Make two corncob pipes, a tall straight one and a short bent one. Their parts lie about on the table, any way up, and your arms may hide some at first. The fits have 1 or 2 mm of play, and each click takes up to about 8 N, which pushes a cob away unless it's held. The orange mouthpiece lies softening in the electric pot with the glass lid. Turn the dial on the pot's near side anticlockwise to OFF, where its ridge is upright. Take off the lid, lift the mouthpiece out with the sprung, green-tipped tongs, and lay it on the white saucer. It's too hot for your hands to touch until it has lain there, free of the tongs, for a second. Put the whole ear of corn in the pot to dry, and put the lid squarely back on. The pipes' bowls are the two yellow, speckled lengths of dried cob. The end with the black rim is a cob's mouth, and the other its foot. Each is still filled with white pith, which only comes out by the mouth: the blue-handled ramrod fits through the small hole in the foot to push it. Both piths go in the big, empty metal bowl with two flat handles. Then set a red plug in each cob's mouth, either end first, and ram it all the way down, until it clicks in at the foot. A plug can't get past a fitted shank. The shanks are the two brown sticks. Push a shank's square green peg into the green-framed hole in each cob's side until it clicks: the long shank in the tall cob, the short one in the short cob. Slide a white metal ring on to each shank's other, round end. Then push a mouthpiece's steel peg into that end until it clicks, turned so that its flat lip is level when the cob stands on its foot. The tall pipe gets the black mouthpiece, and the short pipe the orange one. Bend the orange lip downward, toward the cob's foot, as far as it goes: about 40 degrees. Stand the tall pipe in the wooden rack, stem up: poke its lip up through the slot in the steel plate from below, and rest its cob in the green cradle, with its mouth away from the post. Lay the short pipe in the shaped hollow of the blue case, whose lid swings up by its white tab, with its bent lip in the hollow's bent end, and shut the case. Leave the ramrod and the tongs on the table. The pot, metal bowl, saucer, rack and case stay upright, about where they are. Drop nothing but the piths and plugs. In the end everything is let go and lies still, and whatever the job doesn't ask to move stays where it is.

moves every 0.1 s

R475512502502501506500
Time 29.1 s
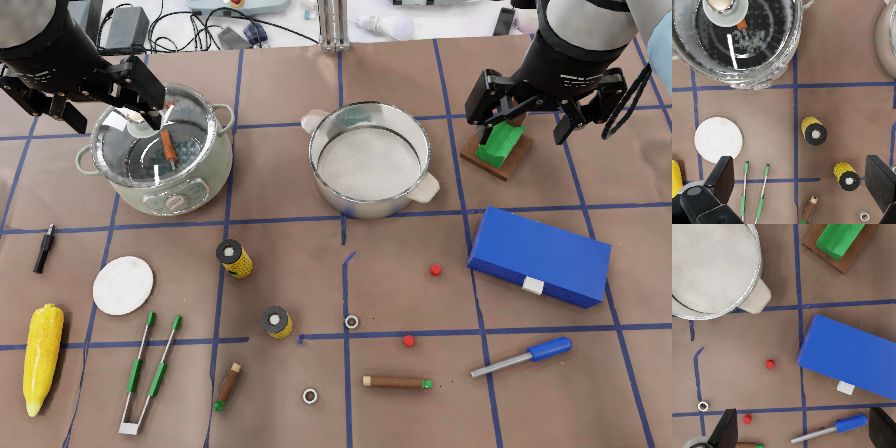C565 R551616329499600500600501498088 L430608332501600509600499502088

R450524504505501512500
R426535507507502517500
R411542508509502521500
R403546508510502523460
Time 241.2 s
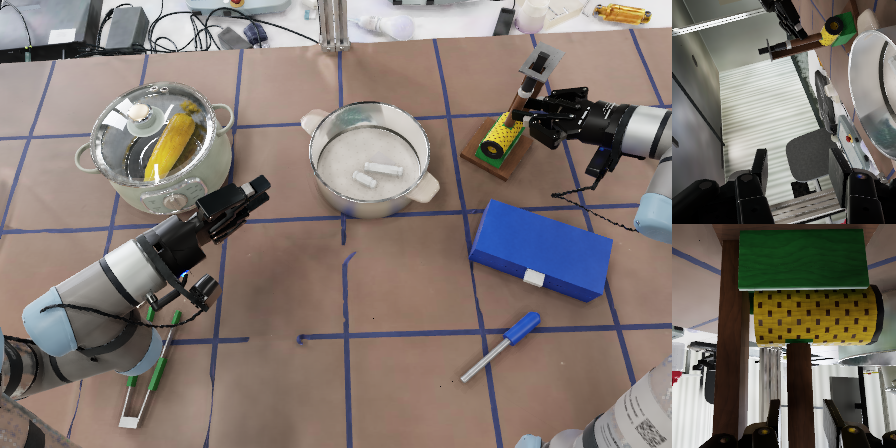C565 R577666383425536556440500420032 L469636327576510565478597512045

R515492488
R522488483
R527486480
R532479476500500500528
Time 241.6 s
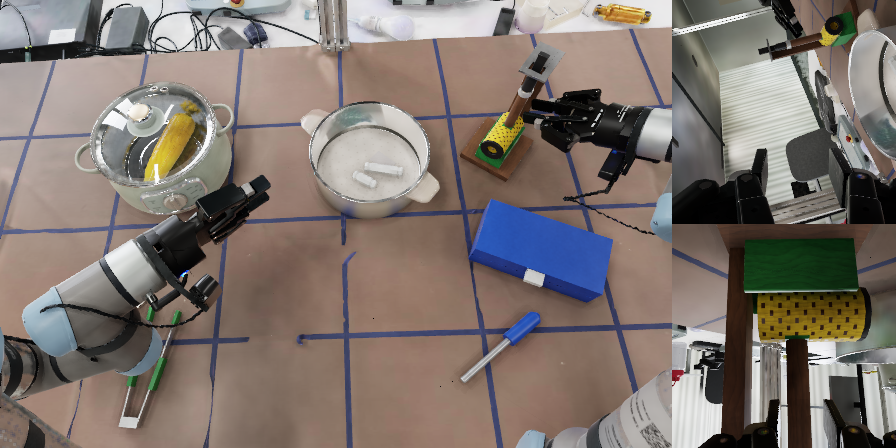C565 R581664380425536556440500420033 L469636327576510565478597512045

R536472473500500500528
R538465471500500500528
R539461470500500500528
R533465474500500500519
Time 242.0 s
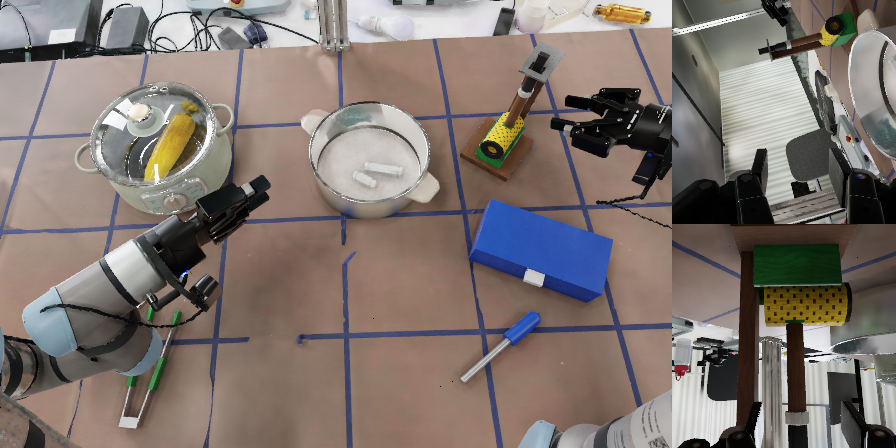C565 R591656373425536556440500420058 L469636327576510565478597512045

R527471479
R518479486
R511487492
R506493496
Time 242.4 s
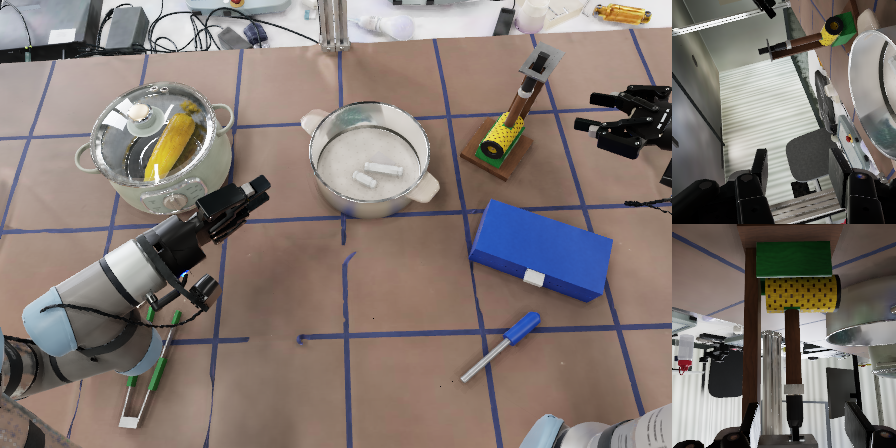C565 R596650369425536556440500420061 L469636327576510565478597512045

R503496498
R501498499
hold
hold
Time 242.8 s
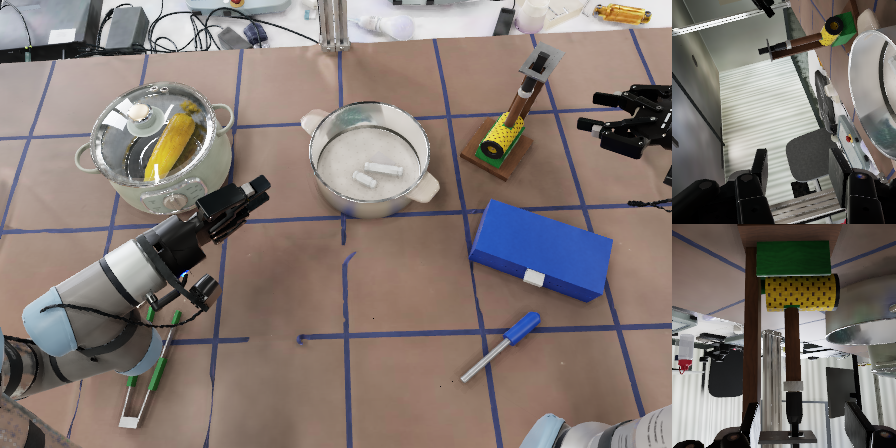C565 R596650368425536556440500420061 L469636327576510565478597512045

hold
hold
hold
hold
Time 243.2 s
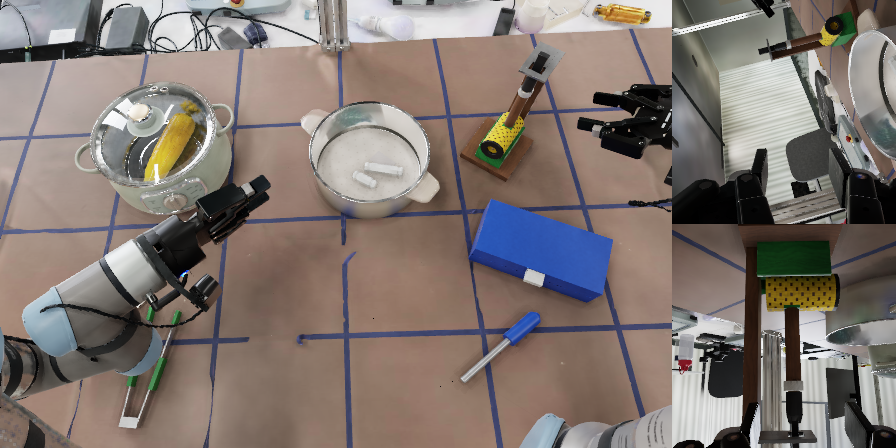C565 R596650368425536556440500420061 L469636327576510565478597512045

hold
hold
hold
hold
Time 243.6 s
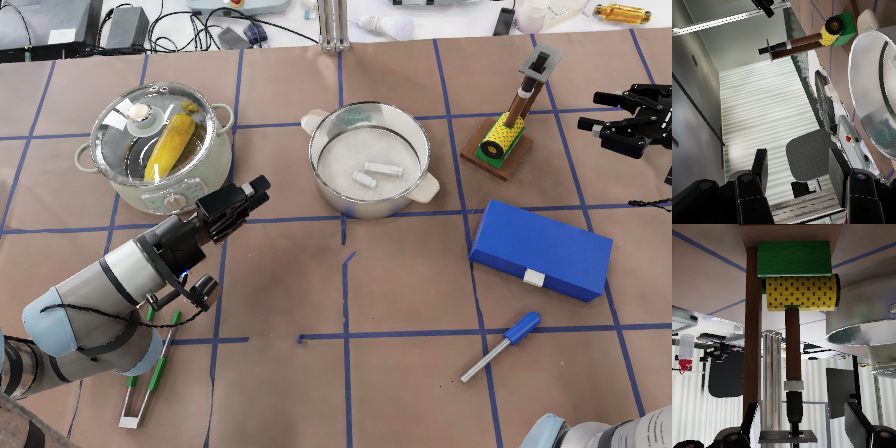C565 R597650368425536556440500420061 L469636327576510565478597512045

hold
hold
hold
hold
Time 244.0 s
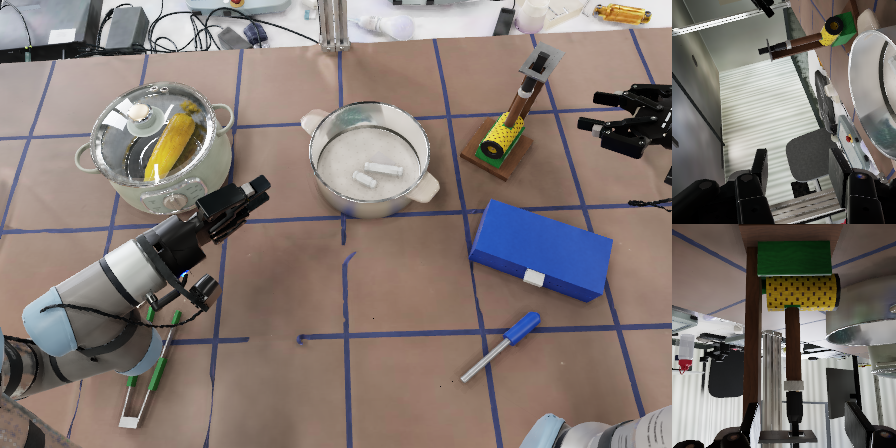C565 R596650368425536556440500420061 L469636327576510565478597512045

done
